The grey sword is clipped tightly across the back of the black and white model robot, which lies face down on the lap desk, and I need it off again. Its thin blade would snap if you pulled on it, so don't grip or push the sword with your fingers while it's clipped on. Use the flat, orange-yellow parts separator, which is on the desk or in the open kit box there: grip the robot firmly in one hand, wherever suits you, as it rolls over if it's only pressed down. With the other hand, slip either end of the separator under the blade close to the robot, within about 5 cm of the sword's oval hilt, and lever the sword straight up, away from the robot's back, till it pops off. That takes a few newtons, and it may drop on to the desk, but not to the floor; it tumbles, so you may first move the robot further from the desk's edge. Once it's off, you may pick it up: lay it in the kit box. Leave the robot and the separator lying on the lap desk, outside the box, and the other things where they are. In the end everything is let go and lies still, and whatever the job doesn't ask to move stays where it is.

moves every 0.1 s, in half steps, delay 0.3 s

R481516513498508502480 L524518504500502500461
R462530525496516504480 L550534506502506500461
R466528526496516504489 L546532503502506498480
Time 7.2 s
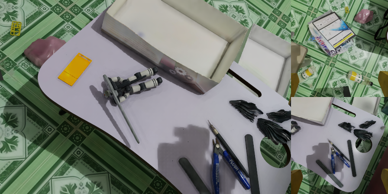C560 R594599303509587548599499483094 L422599336508589545598500481095

R468526532498524504500 L548528506506502498500
R469530538498530504500 L551524510510500499500
R455542545496534504500 L563536511510502499500
R448546548496536506500 L571542511508502497500
R452546549496540506500 L567540517510500497500
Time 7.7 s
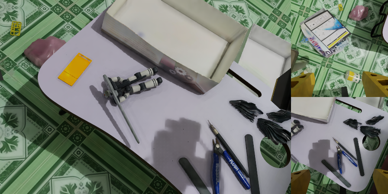C560 R586604307510590543597501477075 L432607337511589544597501475056

R456542549498540506500 L567536519512498497500
R456542547498540504500 L567536519512498495500
R454544547498540504500 L567538521510498495500
R453544545496540504500 L567540521510500497500
R450544546496540504500 L570544523508500497500
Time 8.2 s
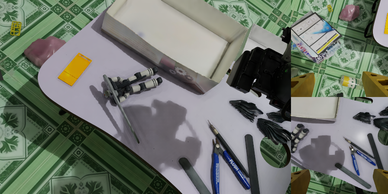C560 R572615317513593534591502460075 L449618337515588544594500467056

R450538548498540504500 L573550522508500497500
R448532550502538504500 L571552521506500496500
R448532548502538504500 L571550521508500497500
R448534548500538504500 L572548524508500497500
R448536546498536504500 L573550522508502497500
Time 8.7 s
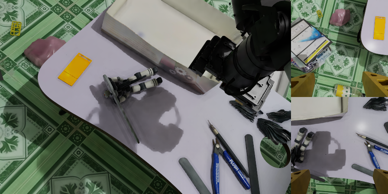C560 R562625324516596525583501444075 L462627339518587545593500462056

R447538544498536504500 L573550522506502496500
R447538540496536504500 L573552520506502498500
R445538538494534504500 L573550520508502499500
R449540534492534503500 L573552518508502497500
R452540526490534503500 L573552518508502497500
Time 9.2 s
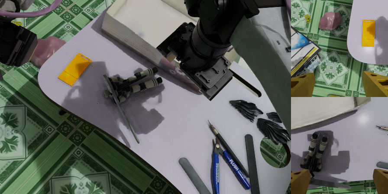C560 R550634333516597520571503429075 L477637341521586546590500457056

R454540521488534503500 L571552519506502496500
R461544513488530503500 L565556519506502496500
R468546504488524503500 L557550518506502496500
R478544494488518503500 L547540520508502497500
R482536495490514501500 L539534517508500497500
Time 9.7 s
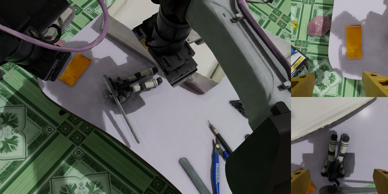C560 R540642343516598515556504417075 L491649343524585546588501452056

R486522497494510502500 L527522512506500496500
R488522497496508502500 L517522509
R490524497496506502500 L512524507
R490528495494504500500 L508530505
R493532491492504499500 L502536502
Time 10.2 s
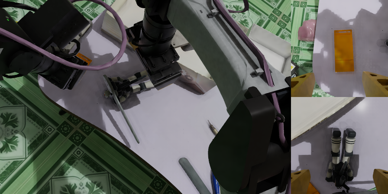C560 R538649344516598510549501413075 L498655345527584548587501450056

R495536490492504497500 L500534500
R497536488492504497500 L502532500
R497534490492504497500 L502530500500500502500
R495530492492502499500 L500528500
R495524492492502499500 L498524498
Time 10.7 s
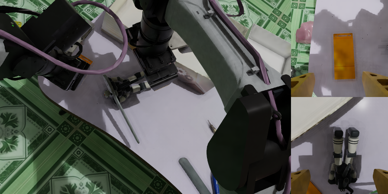C560 R537651344515598509546502411075 L499659346528583549587500450056

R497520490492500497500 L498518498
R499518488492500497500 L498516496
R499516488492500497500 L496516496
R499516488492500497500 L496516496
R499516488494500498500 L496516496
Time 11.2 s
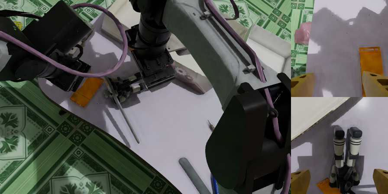C560 R537653345514599510545502411075 L499660347528582549587500450056

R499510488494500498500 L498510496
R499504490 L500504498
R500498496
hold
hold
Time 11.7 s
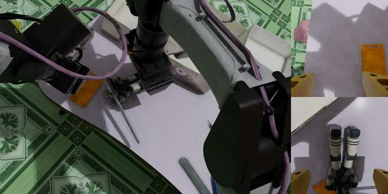C560 R536655344515599507545499411075 L499662346527583548587501450056

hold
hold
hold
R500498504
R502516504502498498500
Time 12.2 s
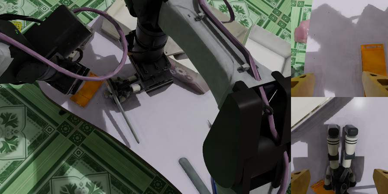C560 R536655343516599506545498411075 L499662346527583549587501450056

R504530504
R504532504
R506536506
R505532510506498498500
R507534511504498498500
R507532511
R507520513506498498500
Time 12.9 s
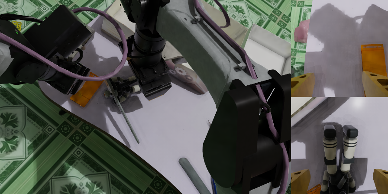C560 R537660343516599506545498411075 L499662346527583549587501450056

R507522511
R509524509
R511522509
R511524509
R510520507
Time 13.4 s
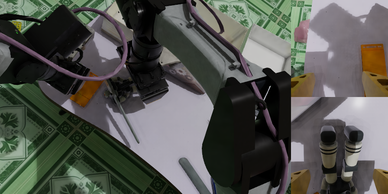C560 R536664343516599506545498411075 L499662346527583549587501450056

R509514509
R510510507
R510508505
R510510505
R510508505
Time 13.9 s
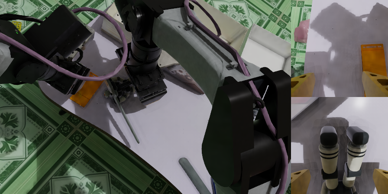C560 R536666343515599507546499411075 L499662346527583549587501450056

R510508505
R510506503
R508504503
R504500502
hold
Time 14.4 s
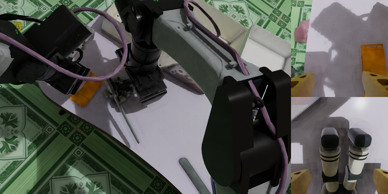C560 R537667344516598508547499412075 L499662346527583549587501450056

hold
hold
R498498500500500500460
R498498500500500500460
R498498500500500500475
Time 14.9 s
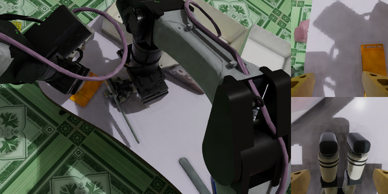C560 R538667344517598508547499412075 L499662346527583549587501450056

R498498500500500500484
R498498500500500500484
R500498500500500500484
R502488500500494500490
R506478498500488500490
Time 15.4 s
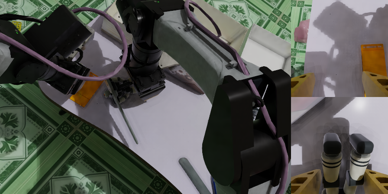C560 R538667344517598508547499412048 L499662346527583549587501450056

R508478497500480500490
R512478495500472500490
R517478493500468502490
R519480491502466502490
R519480489502464502490 L513500487
R517480491502462502490 L526500472502498500500
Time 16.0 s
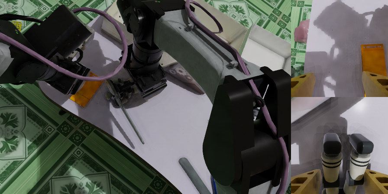C560 R539667344517598509556498417048 L499662346527583549587501450056

R513480493502462504490 L537500461
R511482493504462504490 L539500457500494500500
R509492493504468504490 L535508467500490500500
R507502492502474506490 L528514476500490502500
R502504494502482506490 L515516485500490502500
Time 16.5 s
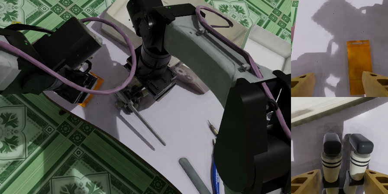C560 R543667342515598512573497432048 L506663339528583548586501449056

R503504492500490506490 L504520496500492504500
R503502490500494504490 L498520506502492502500
R503502490 L499520510502494502500
R503502488 L501518510
R503502488 L501514510
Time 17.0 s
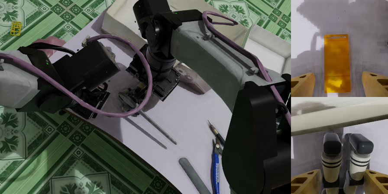C560 R543667342513598514579499439048 L510667336526584548588501452056

R503502490 L501512510
R501502490 L501510508
R501502490 L499514508
R501502492 L496512506
R501502492 L494510504
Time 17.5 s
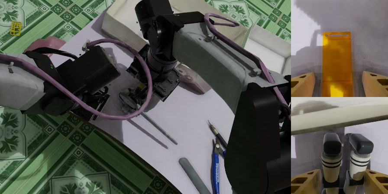C560 R543667342511598516579501439048 L511670337525584549588501452056

R501502492 L492508501
R501502492 L490508501
R501502492 L490508501
R501502492 L490508501
R501502492 L490508499
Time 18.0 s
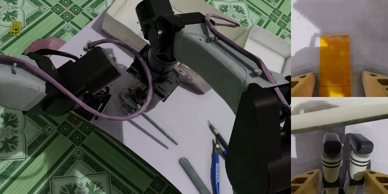C560 R543667342511598516580501439048 L511670337526583550588501452056

R500502494 L490508499
R500502494 L490508499
R500502494 L490508497
R500502494 L490508495
R500502496 L492506495
R500502496 L490508495
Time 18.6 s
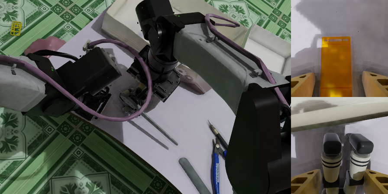C560 R543667342511598515580500439048 L511670338526582551588501453056

R500502496 L490508495498500504464
R500502496 L492508493498502504464
L492508493498502504481
L492506493498502504485
L492506493498502504485
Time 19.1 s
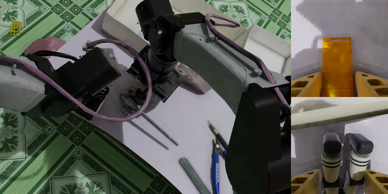C560 R543667342511598515580500439048 L511670338526582551588501453035

L492506493498502504485
L495484488
L496460480
L493454453501504508490
L493450427505508510490
L501454438506506506490
L515452439510504503490
L526452444512502501490
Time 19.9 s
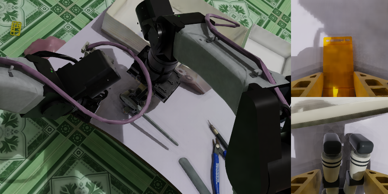C560 R543667342511598515580500439048 L509669330522584549586507450035

L525452460512500499490
L547450459512502497490
L565450467512502497490
L562452481510500495490
L572466475510502497490
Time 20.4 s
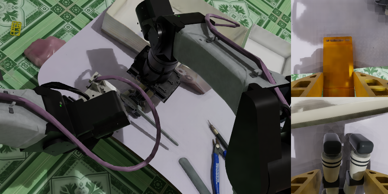C560 R543667342511598515580500439048 L511669318517584551583515446035

L564480475508500503490
L558480480508500501490
L558476478508500499490
L550474482508500499490
L551474486508498499490
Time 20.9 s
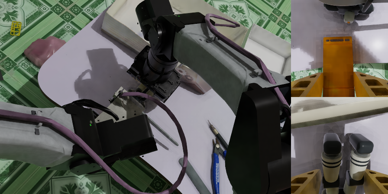C560 R543667342511598515580500439048 L522666312517583554581519444035

L547476488506500498490
L537478491506498496490
L531476494504498496490
L531476494504498496490
L535476495504500494490
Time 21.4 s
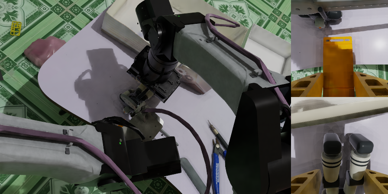C560 R543667342511598515580500439048 L529666308516582555579523444035

L535476493504500494490
L533478492506500494490
L533478492504500494490
L528478496504500494490
L522476500504498494490
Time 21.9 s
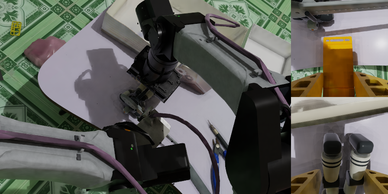C560 R543667342511598515580500439048 L532665307514582556579525444035

L520476502505498492490
L520476502505498492490
L520478502505500492490
L522478502503500492490
L520480500503500492490
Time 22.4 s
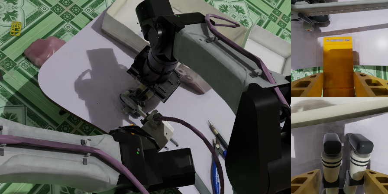C560 R543667342511598515580500439048 L532665306514581556578526444035

L514486501
L504496500
hold
hold
hold
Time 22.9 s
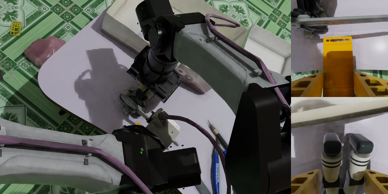C560 R543667341511598515580500439048 L535663306516580558579524444035

L504500502
L510500507
L517500517
L524500530
L520500532
L512500529
L502494520
L499488512
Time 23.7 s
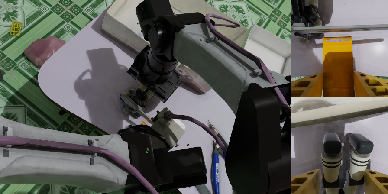C560 R543667341511598514580500439048 L539662308518579558580522445035

L498486506498502506490
L496486504498502506490
L498482504
L500480504
R498500504 L502476504
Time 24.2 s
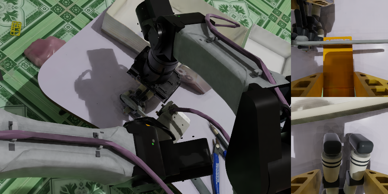C560 R544667341512598513580499439048 L540661310516580558580524445035

R498500506 L504472504
R498500506 L502470502
R498500506 L500470502
R498500506 L500474502
R498500506 L498480504
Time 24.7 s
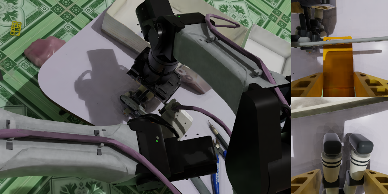C560 R544667341512598513580499439048 L540658310516580558580524445035

R498500506 L496484504
R498500506 L496486504
R498500506 L498486504
R498500506 L498486504
R498500506 L500486502
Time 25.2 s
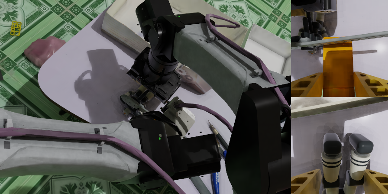C560 R544667341512598513580499439048 L540657310516580558580524445035

R500500506 L500488502
R500500504 L500488502
L502490502
L502490502
L502490502
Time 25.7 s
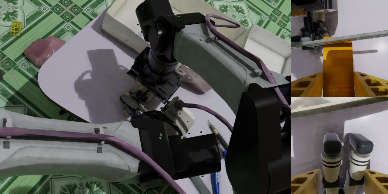C560 R544667341512598513580499439048 L540657310515580558579525444035

L502490500
L502492500
L502496498
hold
hold
